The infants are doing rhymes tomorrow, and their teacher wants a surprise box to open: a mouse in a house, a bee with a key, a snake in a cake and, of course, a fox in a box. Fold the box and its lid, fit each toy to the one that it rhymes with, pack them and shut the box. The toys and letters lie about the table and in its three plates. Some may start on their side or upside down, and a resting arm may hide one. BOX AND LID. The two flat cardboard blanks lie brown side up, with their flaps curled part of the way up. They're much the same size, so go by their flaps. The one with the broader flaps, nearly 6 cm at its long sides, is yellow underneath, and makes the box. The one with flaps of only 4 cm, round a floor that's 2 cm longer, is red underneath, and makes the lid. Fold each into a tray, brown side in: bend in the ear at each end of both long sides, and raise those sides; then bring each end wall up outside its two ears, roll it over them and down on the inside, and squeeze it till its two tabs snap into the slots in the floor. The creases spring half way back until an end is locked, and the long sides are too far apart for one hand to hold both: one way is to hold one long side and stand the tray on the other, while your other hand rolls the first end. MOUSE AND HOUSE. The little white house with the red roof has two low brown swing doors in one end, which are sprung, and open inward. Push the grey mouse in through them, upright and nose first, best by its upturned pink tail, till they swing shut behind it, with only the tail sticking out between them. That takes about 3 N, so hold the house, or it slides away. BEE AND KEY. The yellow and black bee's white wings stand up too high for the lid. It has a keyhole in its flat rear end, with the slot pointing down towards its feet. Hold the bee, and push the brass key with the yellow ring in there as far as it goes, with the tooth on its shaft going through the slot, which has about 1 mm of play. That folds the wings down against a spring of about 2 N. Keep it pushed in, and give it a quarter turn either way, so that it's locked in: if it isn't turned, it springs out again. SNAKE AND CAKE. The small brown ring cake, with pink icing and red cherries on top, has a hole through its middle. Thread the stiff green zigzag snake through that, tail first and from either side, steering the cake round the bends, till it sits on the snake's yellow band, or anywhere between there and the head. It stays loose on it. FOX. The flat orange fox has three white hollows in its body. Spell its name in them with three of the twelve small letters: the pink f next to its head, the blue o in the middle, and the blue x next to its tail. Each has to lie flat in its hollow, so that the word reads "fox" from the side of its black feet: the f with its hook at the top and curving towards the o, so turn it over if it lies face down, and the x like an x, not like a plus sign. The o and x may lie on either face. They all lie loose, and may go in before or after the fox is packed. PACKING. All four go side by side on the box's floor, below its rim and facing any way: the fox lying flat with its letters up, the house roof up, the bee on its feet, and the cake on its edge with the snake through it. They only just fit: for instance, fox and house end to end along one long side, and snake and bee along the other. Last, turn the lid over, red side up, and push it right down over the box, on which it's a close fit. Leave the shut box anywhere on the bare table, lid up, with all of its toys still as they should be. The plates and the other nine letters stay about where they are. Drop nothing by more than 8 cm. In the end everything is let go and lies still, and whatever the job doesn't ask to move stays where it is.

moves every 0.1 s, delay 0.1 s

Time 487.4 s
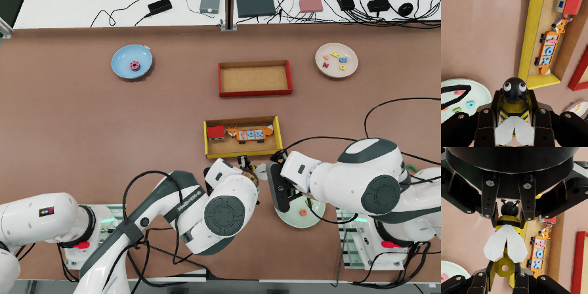C570 R535673297464588532478459588028e666568283 L520677296522589541483462591035e410591203

R493495498496501503490 L496494501
R493495498496501503490 L496494501
R493495498496501503490 L497494501
R494497497497500503490 L497495500
R496498496 L499497499
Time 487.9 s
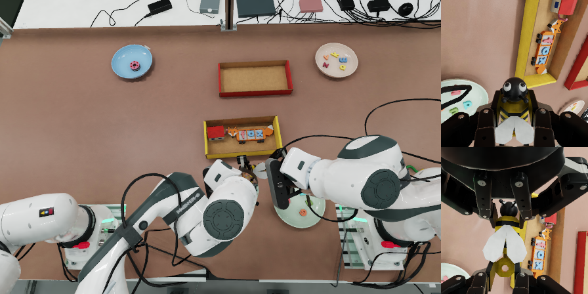C570 R534672297464588530480461590028e667568283 L519675296522587543483460590035e410593201

R497499496
R498499496
R498500496
R498500496
R498500496
R498500496
R498500496
R498500496
R498500496
R498500496
R498500496 L501499499499501499527
R498500496 L501499499499501499527
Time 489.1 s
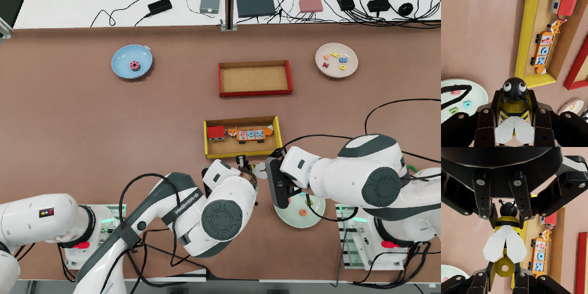C570 R534672297463588530480461590028e667569284 L519675296522587543483460590035e409593201

R498500496 L501499499499501499527
R502502498 L500500499498501500519
R507506502 L497502500498501500507
R509507504501502498490 L496503500
R509507504501502498490 L496503500
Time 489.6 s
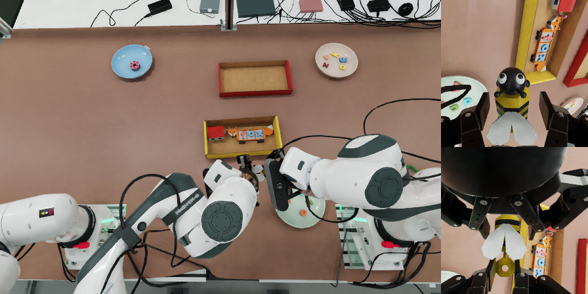C570 R531670295460587528480462590028e666569284 L520674296524587544482460590061e409593201

R508507503501502498490 L496503501
R507505503 L496503500
R504503503 L497502500
R502501503
R501500503
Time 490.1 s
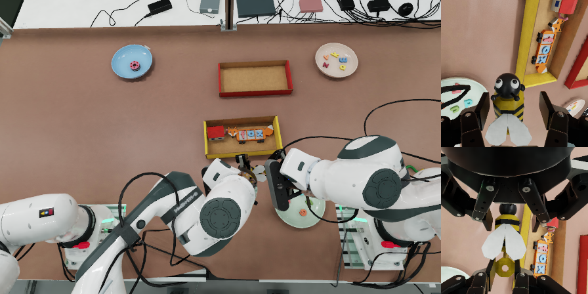C570 R533672296462588529480462590028e666569284 L519675296523588542483461590061e409592201

hold
hold
hold
R499498499
R499499499
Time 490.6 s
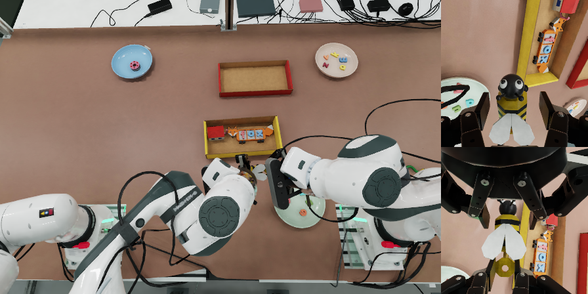C570 R534672296462588529481462590027e667569284 L519675296524588541484462591061e409591202

hold
L495482493
L490464484
L475459483
L459461487e458508474
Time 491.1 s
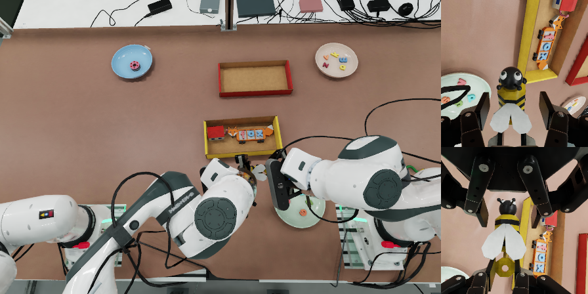C570 R534672296462588530481461590027e667568283 L519670293526588540483463591061e405590201

L439477502503499503500e455512473
L426489516505498504500
L419495524506498503500
L417497525506497502500
L446499543508506504506
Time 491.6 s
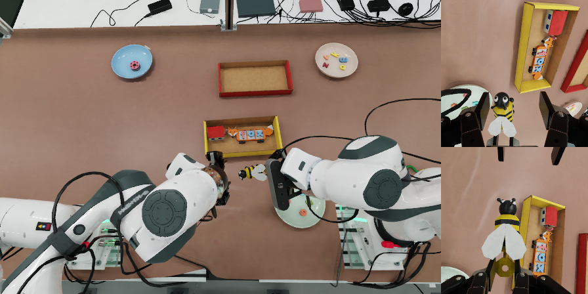C570 R534672296462588530481461590027e667568283 L498663294525589538485465593061e390587197

L476502560511515505506
L501505576513522507506
Re501502505 L515510583512525508500
Re501502506 L524515585509527509500
L530516583506528509500
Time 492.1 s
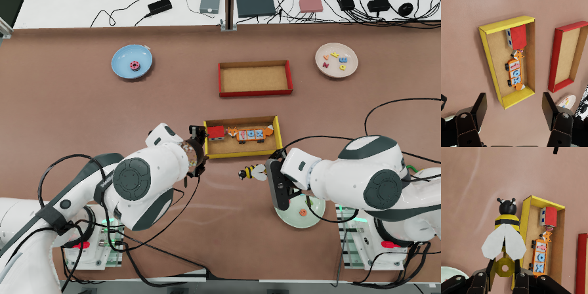C570 R533672296462587530481461590027e667569283 L486665317526584547508450586067e391583204

L533514581505528508500
L534511581506529508500
L521509580507529507500
L507506579508529506500
R485508515494501500490 L498504572508528505500
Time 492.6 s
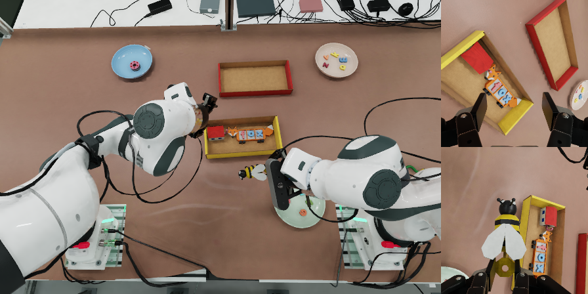C570 R533673296462588530481461590027e666569284 L489673348529583547545445571067e405568237

R485507516494501500490 L500499553506521502500
R471515531490501500490 L504496542505518501500e486495558
R474513525493500499490 L505491538506516501500e490499543
R466521536490500498490 L504492538507515502500
R472516528494500498490 L499493542507514503500
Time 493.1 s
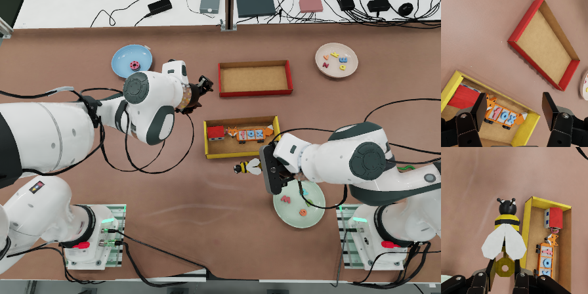C570 R529677302461590520483472594027e661569289 L483677367535582545564444552067e402564264

R464520538492501498490 L492497556509518504500
R462522544490502498490 L483500567511522506500
R465518541492501499490 L488499555509518504500e514511527
R462519551491502499490 L483505563510520506500e520515529
R459521556488503499490 L474510567512523507500
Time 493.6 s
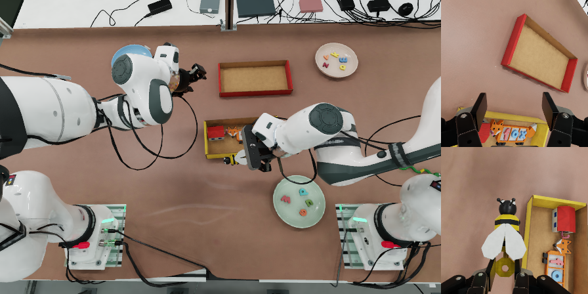C570 R521687312465594504484490598027e644569296 L475677382540580545576444532067e401565274

R456526562483503499490e465544564 L465514572514524509500
R458537559483503500490e483573589 L457517575516525510500
R462547547481502501490 L451518577516526510500e523522537
R469536528483501504490 L449517577516526509500e523524538
R472519515486502507490e520581568 L449516577517526509500
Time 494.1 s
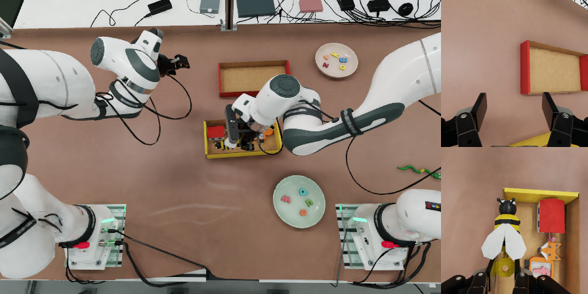C570 R513702331473596493488503599027e633582313 L457682402545577545587450498067e403569283

R473498509491501508490e517555540 L450515573517525509500
R477482510497502507490 L450516568516524509500
R483472515501502505490 L443517557516522509500
R488470518503503504490e512506503 L437517547516522509500
R494474517503502503490e513506503 L432516539516521509500e500523536
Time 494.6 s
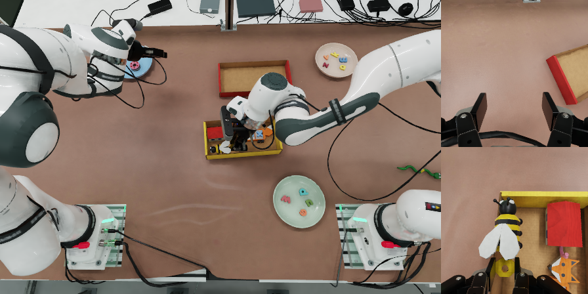C570 R508711329470593481487516598027e636602330 L436686421550574546586464465067e405574294

R499485512502502502490 L430515535516521508500e497523535
R501496505 L429514534516521508500
R501504499e510520510 L428516534516521508500
R499506494e509523512 L429522534516521508500
R497504492497499501490 L429528533515521508500
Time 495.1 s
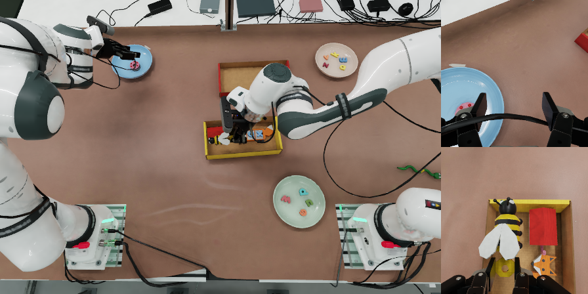C570 R507704335468594487489510599027e639602330 L404690430555569547574487434067e400580305

R497502493497499502490 L448550528511516506500e499554553
R498500498 L467569524506511504500e508564553
R500499502e503509504 L488562518502506503500
R501498503e502504502 L501547515499504503500
R501498502 L505525514499503501500
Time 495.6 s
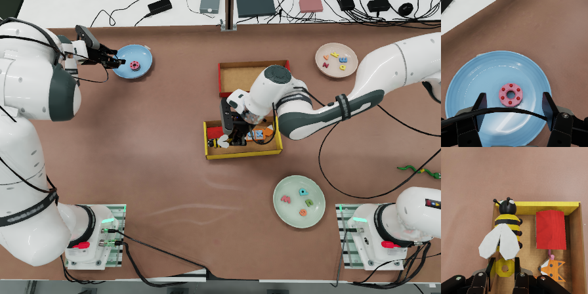C570 R506705333466593483488513598027e642609333 L386705435557567548564501423067e398591318

L505508512
L503501509
L502502507
L500504505
L498506504
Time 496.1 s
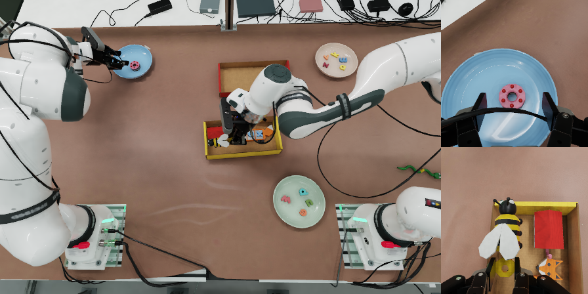C570 R506704333466593484488513599027e642609333 L387708437558567547562502422067e399596321

L498506503
L498504503
L500502502
hold
L501498500
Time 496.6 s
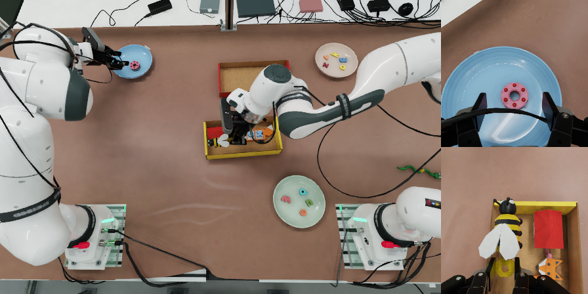C570 R506704334467593484488513599027e642609333 L386710438558567546562501421067e399598323

L501498499
L501498499
L501498499
L501498499
L501498499
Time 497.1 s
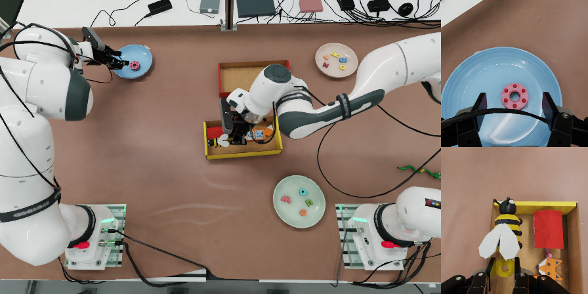C570 R506704333467593484488513599027e642610333 L387710438558567546562500422067e400599323

L501498499
L501498499
L501498499
L501498499
R500511500498501499490 L505511502
R500522500495502499490 L510523505
R499530500494502499490 L514534508
R496532500493501500490e499537513 L512541511e514535515
R492526500494501502490e500540513 L507540512e515537515
R491524501495501502490 L503535512501501503500
R492522501496501502490 L503527509501502503500
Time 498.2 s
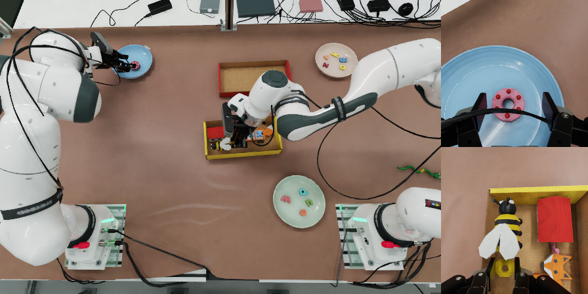C570 R508713333469593481490517598027e642615335 L392718440559566547563498423067e402604325

R493520502 L502519508501502503500
R494516503e500529507 L501514507501502502500
R493511504e501528506 L500510505e511518503
R494509503 L500510504e512518503
R494508502 L500512504
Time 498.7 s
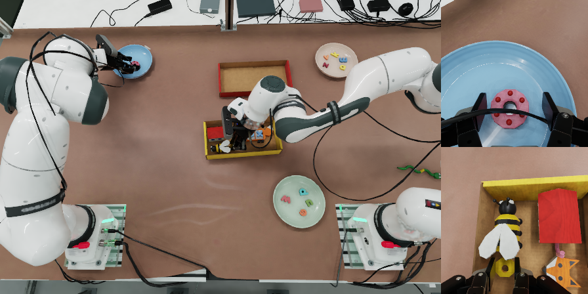C570 R508720333468593480490518598027e642624338 L393722442559566547563498422067e403609327

R495506502 L500513503500501503500
R496506502e503525504 L500512503
R497507503e503526503 L499510502
R496505502 L497508502
R496502501 L497507502
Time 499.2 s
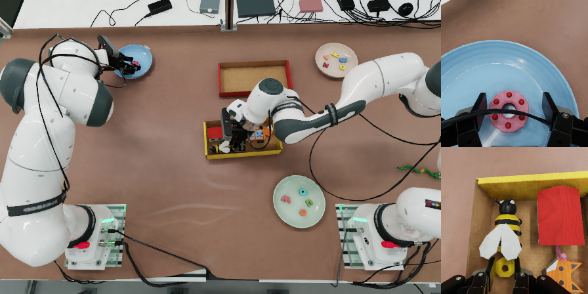C570 R507723333468593480490518598027e642629339 L394724442559566546562499422067e405611327

R498501501 L497507502
L498507502
L499506501
L500504500
hold
